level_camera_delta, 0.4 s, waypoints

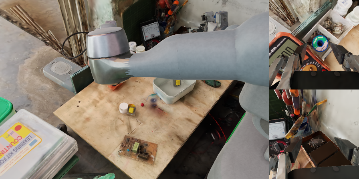R 288 701 1044, -33 41 85, 93 0 36, 81. L -100 766 880, -1 84 55, 100 1 1, 58. Camera 864, -1 75 67, 100 1 0

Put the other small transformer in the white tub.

R500500500500500500501 L535497426493454494499
